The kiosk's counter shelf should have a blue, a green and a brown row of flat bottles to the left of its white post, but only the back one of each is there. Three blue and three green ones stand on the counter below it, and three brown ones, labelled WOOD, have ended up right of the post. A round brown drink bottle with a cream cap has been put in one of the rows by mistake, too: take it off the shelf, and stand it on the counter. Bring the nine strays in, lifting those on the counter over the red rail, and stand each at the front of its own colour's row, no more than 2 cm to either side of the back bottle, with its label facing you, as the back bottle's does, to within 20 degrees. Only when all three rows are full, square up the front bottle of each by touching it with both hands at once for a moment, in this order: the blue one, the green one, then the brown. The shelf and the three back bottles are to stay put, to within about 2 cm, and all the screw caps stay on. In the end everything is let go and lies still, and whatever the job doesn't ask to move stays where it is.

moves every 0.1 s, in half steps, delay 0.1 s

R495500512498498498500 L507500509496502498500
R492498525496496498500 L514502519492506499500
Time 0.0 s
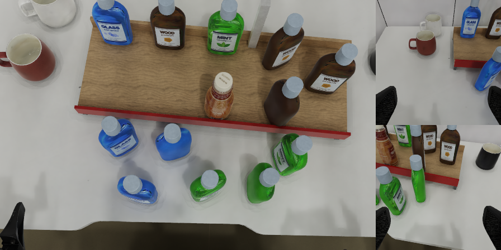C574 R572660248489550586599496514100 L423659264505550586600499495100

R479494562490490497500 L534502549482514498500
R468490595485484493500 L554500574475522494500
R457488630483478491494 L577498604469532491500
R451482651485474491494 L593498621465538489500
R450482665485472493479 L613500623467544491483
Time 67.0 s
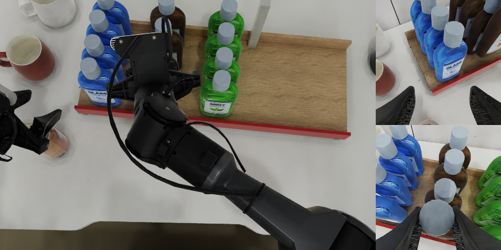C574 R484663323490572569599500514031 L438667307541568561584498446059

R510548495 L501516532473466484500
R508548497496504498490 L502518546464450479494
R508542499 L503522554460440477494
R506532499 L503522560458432475460
R506530499 L505520562460430475462
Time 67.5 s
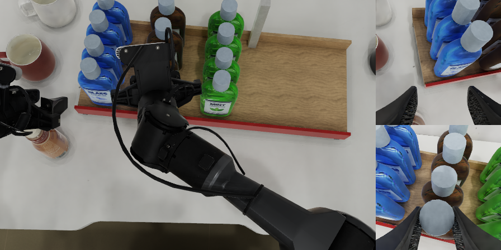C574 R485669322490572568599501513031 L439673314533579551594475478040

R506522499 L507522562462426477460
R506516501 L511528557460424477478
R506514501 L512528549464428479495
R506514499 L514526541468434483500
R504516500498500498514 L511514529479452488500
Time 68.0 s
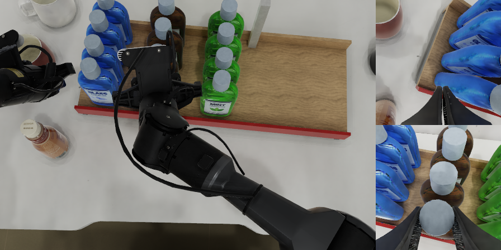C574 R485671322491573568599501513031 L441680325521589540587464534000

R504516500498500498513 L510506521487466491500
R502512500498500498510 L507498513496482496500
R504516496 L507496507500492498500
R505516492496502496500 L504494506
R507514489496502496500 L504492506
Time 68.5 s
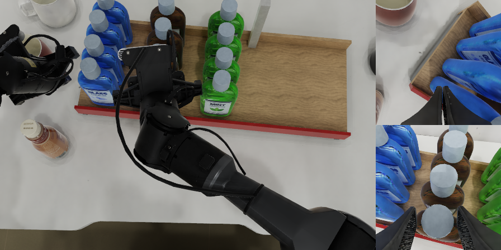C574 R485670323490571569599501514042 L441682327518591537579464549000

R506506479496502496500 L504492506
R508500471494502497500 L504492506
R509496465494502495500 L504494504
R508494457494502495500 L504496502
R502502452496500494500 L502496502
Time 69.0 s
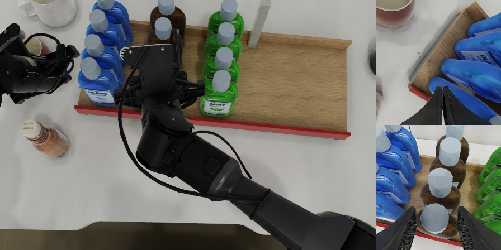C574 R486665320489570570599502513042 L442682327519591537580464548000

R496512452497500494500 L500496502
R482536457504498496500
R471554462508496495500
R454570480514494499500
R439578493520490500500
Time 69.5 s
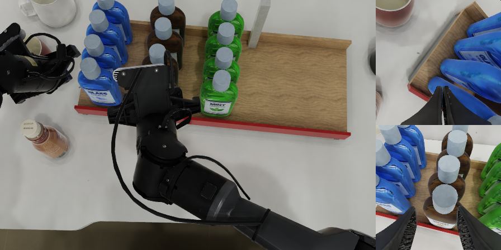C574 R482667314487565575599503515042 L442681327519591538580464548000

R425586514524490500477
R420592529524488498477
R438582527518492496467
R458568520512494497479
R478546506504498496492
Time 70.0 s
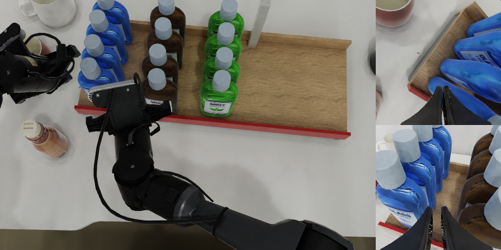C574 R469679320479551583597502524000 L442681327519591538580464548000

R492534499
R500528496
R501528494497502494500
R501528494497502494500
R501530494497502494500
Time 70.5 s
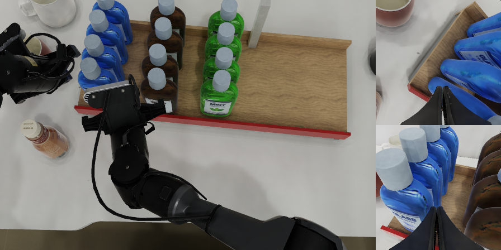C574 R467680320478550584597502524000 L442681327519591538580464548000

R501526494497502494500
R504518496
R506508497
R506504499
R504502500
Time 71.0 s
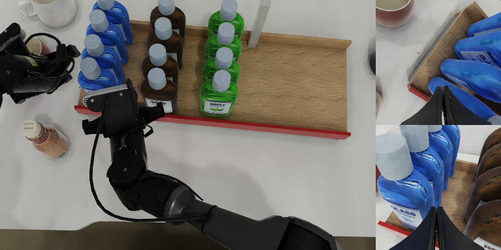C574 R467682320479551583597500524000 L442681327519591538580464548000

hold
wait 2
R496504500 L504502504
R492506503 L509506509
R486504503 L517504509
R480498504 L522506504
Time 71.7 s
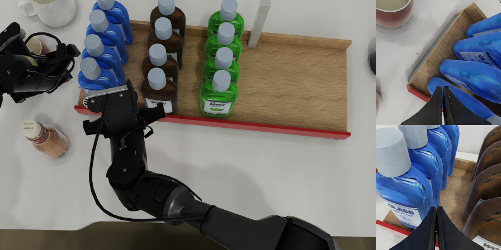C574 R467684320480552583597499524000 L443681328519590539579463548000

R478494504 L522510500
R478494504 L522512500
R482494502 L518512500
R486496501 L516512501
R490496501 L510510501
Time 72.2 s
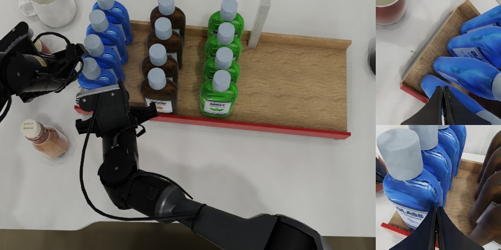C574 R463684320480551583597499523000 L446681328519590539579463548000

R494494503 L506510501
R496494502 L504510502
R496494502 L504510502
R496494502 L504510502
R496494502 L504508502
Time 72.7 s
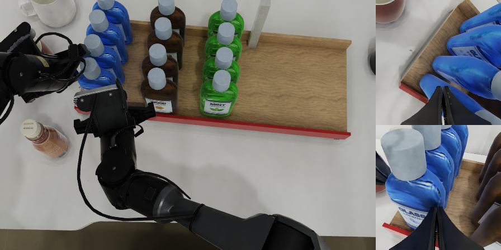C574 R463684320480551583597499524000 L446681328519590538579463548000

R498496500 L504504502
L504504500
L504502498
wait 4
R498500500 L502502498
R496500500 L504502498
R496498500
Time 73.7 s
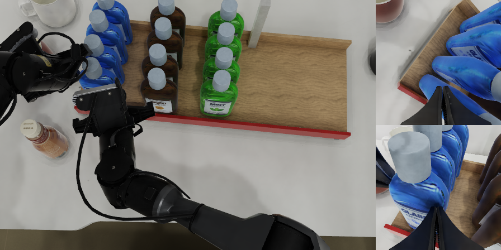C574 R463683320480551583597500523000 L447682328518590538580463548000

hold
hold
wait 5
R498500500 L502502500
R496500500
R496500500
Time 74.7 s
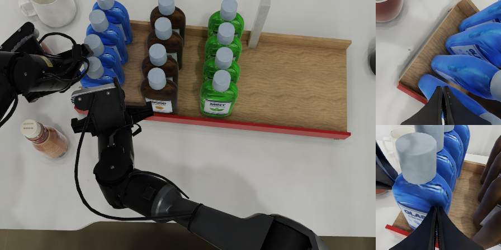C574 R462683320480551583597500524000 L447682328518591538580463548000

hold
hold
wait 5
R498500500 L502500500
R496500500 L506500499
L504500500
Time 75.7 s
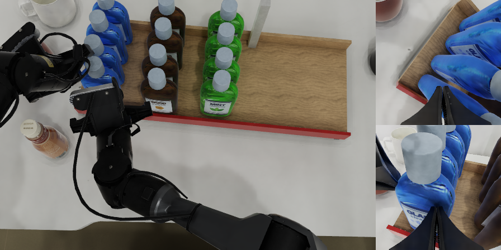C574 R461683321480551583597500523000 L448682328518591538580463548000

hold
hold
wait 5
R504500498 L496498500
R505500492 L490498501
R513500491 L486498501
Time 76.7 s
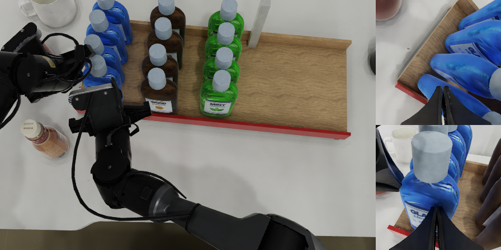C574 R461684320480552583597500524000 L448682328518591538580464548000

R519496488 L480498502
R526488494 L478500502
R526480498 L478500502
R523480508503498506500 L480500500
R521482516503498506500 L482498500
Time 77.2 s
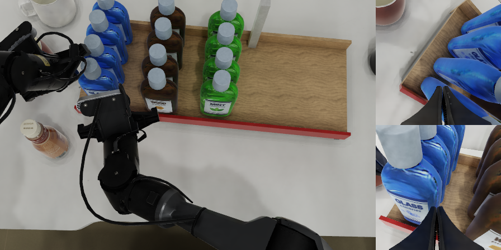C574 R465685318481553583597498523000 L445682328518591539580464547000

R515484517 L484498499
R514484519 L486498497
R509484515 L490498497
R507486511 L492500497
R505484508 L494500497
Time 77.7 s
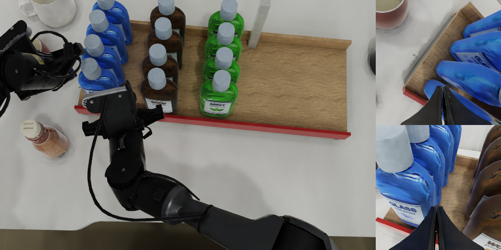C574 R467685319480553583597500524000 L444682329518590539580464547000

R505484508 L494498497
R505484508 L494500497
R505484508 L494500497
R504488506 L496500496
R502494504 L498498496
L500498496
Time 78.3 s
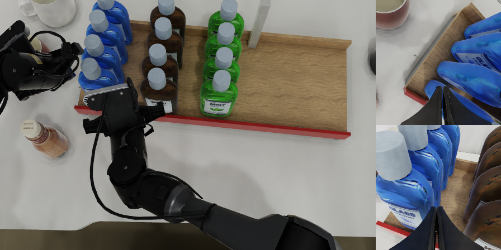C574 R467683320479552583597500524000 L443682329518591538580464548000

hold
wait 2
R499502508 L502498496
R495502516 L503498494
R489500515 L509498493
R481504510 L516496497
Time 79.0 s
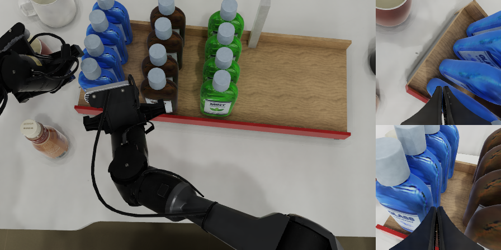C574 R467681322479550584597501524000 L443683328518591537580464548000

R478512504 L518496498
R480516500 L520496500
R486516499 L516496501
R488516499 L512496501
R492516499 L508496503
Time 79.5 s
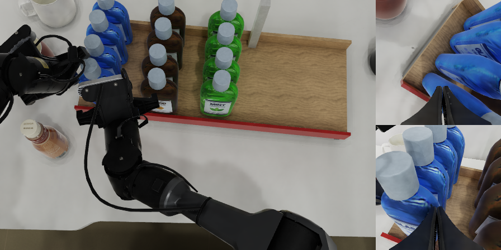C574 R464681324478550584597502524000 L446683327519591537579464549000

R494516497 L504496504
R494516495 L504496504
R493516493 L506496503
R493516493 L506494503
R492516495 L504496504
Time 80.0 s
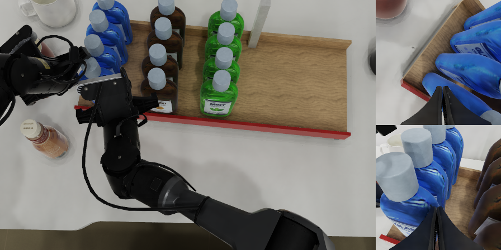C574 R464681324479550584597501523000 L446683327518591537580464549000

R492514495 L504496504
R491512493 L502496504
R493508493 L502498504
R491506493
R491504493
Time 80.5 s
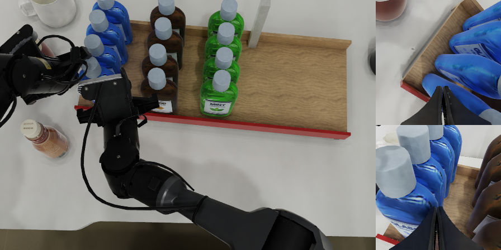C574 R465683324481551584598500522000 L446682327518591538580464548000

R494504495
R494502495
R494502495
R494502497
R494502497
R494502497
R494502497
R496500496
R496500496
R496500496
R496500498
R496500498
R500500498 L498498500
R504502498 L494498501
R508502497 L490500501
R512498499 L486500501
R520490504 L482500502
R540480517506508499500 L476500500
R555470527508512497500 L472500500
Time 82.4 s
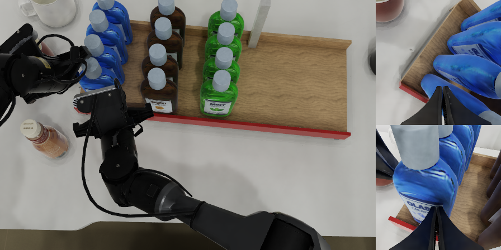C574 R461688319475554580596502529000 L446682327519590538580463547000

R559464529508514499500 L468502501
R554458521504514498500 L473492488
R551454512500514498500 L478484474
R566448492485510493500 L495474446
R580446473473506490500 L509470421498500502500
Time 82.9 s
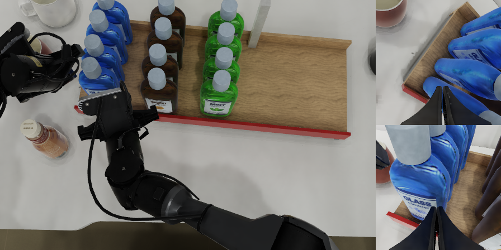C574 R464685317474557578595502530000 L444679326520589541580461546000

R617448460465498489500 L550472405500502502500
R653454457461492489500 L582474403502506504500
R680466471465486491500 L610484420506506505500
R691476484471482494500 L619492440509506507500
R680486497482482500500 L614502466511504509500
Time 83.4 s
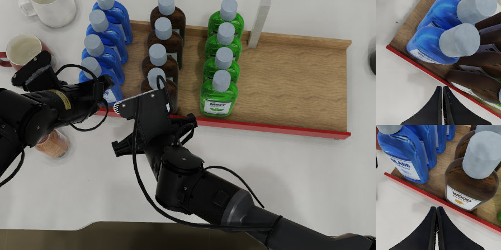C574 R487678305468576557591507541000 L465672309523587543582459539000

R667490502490482501500 L607504487513502509500
R641494508496484504500 L595508508513502507500
R625496511500486504500 L584510517513502507500
R608500515503488508500 L568514524511500507500
R596502518503490508500 L561516529509500507500
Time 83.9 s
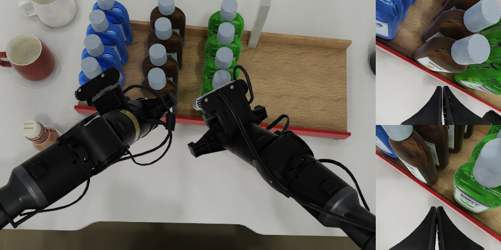C574 R512679305457576549584513553000 L487673307523584549585458532000

R582502521505490510500 L551518536509500507500
R574502522505490512500 L545520538509500507500
R564504527509490517500 L538522547508500505500
R555506529510490519500 L535524553506500505500
R539508529512492521500 L525526556506500505500
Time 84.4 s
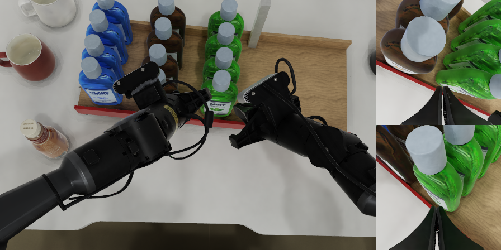C574 R525680312448569551579516559000 L500676313523582552586458529000

R524512526510492521500 L513528557504498506500
R512508519508492519500 L498522550504498506500
R505502514508494517500 L490518543503498508500
R503494506503496514500 L483512532503498508500
R502490500501496512500 L482508524503498506500
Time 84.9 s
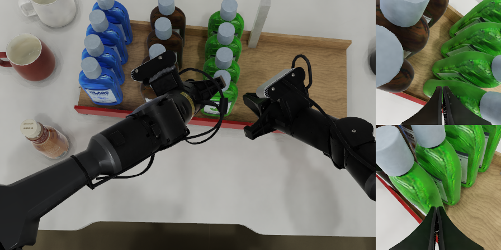C574 R527684317442561554577518561000 L504680320523582553586458529000

R502488496501496510500 L481506518503498506500
R502488496499496508500 L481506516503498506500
R502488496499496508500 L481506516501498506500
R504488496499496508500 L481506516501498506500
R502490496499496506500 L483506511501498506500
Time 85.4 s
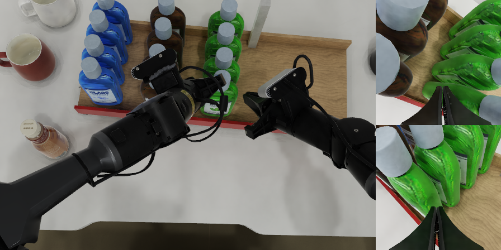C574 R528684317441560554576520562000 L504680320523582553586458528000

R500492496 L489506507
R498494498 L492504503
R500494500 L496502500
R500494502 L496502498
R500494502
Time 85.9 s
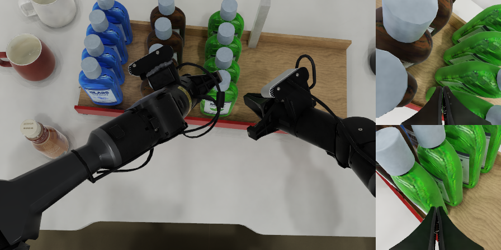C574 R528684316439560552575522563000 L502681322521582553587459529000

R500494502
R500496502
R500496500
hold
R494498504 L506502503
R491502509 L512506505
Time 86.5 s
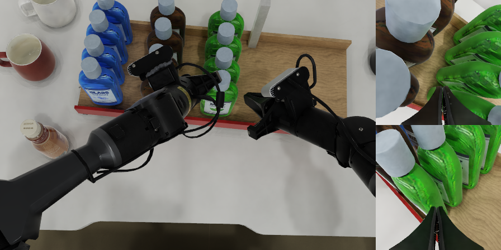C574 R528683316439559552575521563000 L502681322520582553587460529000

R487504509 L516504505
R485508507 L518504500
R482512504 L518500498
R484514503 L520498496
R486514503 L518498494
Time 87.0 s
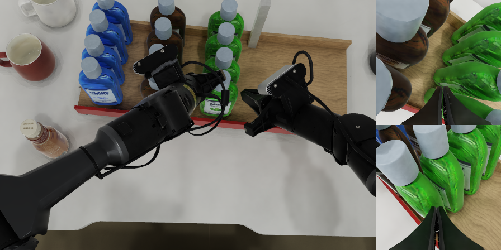C574 R526682317439559553574520564000 L504682323520582553587460529000

R488512503 L516498495
R492512503 L512500495
R494512503 L510500495
R496514502 L508500495
R496514502 L508498495
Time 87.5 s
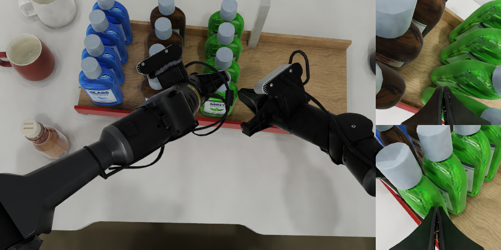C574 R525682318439559553575520564000 L505682323520582553587460529000

R496514502 L508498495
R498510502 L506500496
R498506500
hold
hold
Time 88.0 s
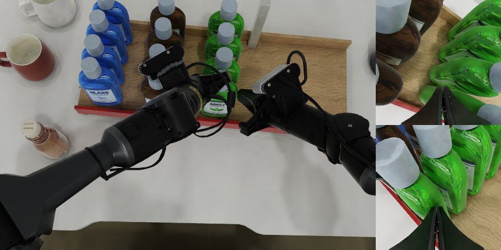C574 R524683318440559553575521562000 L506681322520582553587460529000

hold
hold
R498500498 L502500500
R496500498 L504500500
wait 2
R496500498
R496500498
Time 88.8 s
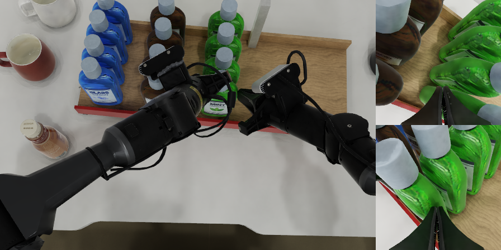C574 R524683318440560553576521562000 L506682322520582553587460529000

R496500498
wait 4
R500500498 L500500500
R502500498 L498500500
R506500497 L494500501
R510500497 L490500501
R514500497 L486500501
R518500496 L482500502
R524502496 L478496504
R528502496 L472494506
R529498489 L474484498
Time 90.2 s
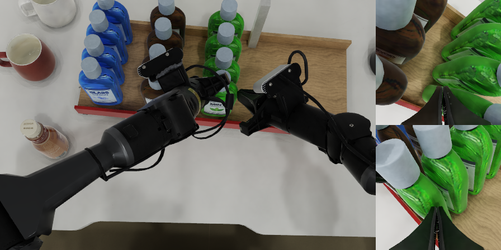C574 R525683318438559552575523563000 L505683322520583553587461529000

R529492485497502494500 L477478490
R526488478495502486500 L476474476
R524484474491504483500 L473474464
R518480472488508477500 L466474453498498500500
R512476473490512475500 L457472447496496500500
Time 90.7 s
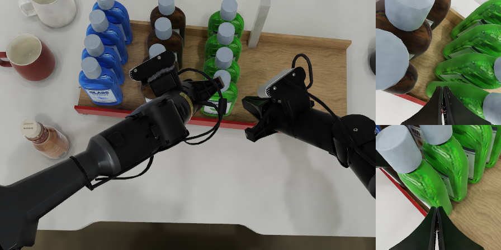C574 R527683312442567547576522561000 L502679317522582553587459528000

R504474476492516475500 L448474450494494501500
R498476480494518476500 L442476455492494501500
R491476489498522480500 L438482461490492499500
R483476493500522482500 L435488463488492499500
R474476496505524486500 L429492472486492499500
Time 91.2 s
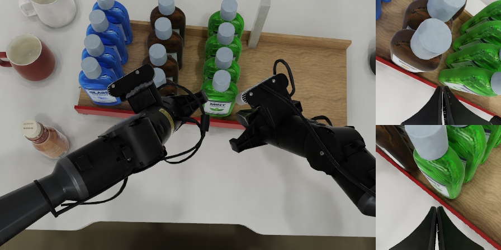C574 R522681306458579544583515553000 L494673308522583551586459531000

R466476501507526487500 L424496480486490499500
R456482506509528491500 L419500493484488499500
R449488512511530491500 L420504499484488499500
R444498523518532494500 L421512515484490499500
R438500531522532498500 L426520524484490499500
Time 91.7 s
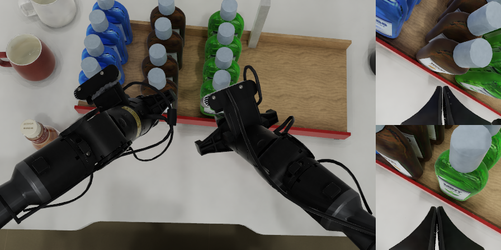C574 R511679305473580553592506538000 L481673308520587545582460540000

R441506543532528501500 L439528541484492499500
R444506551539524505500 L452534554486492499500
R460506554539516507500 L471536561490494499500
R470504553537512507500 L487534561494496499500
R486500543529506506500 L496522549
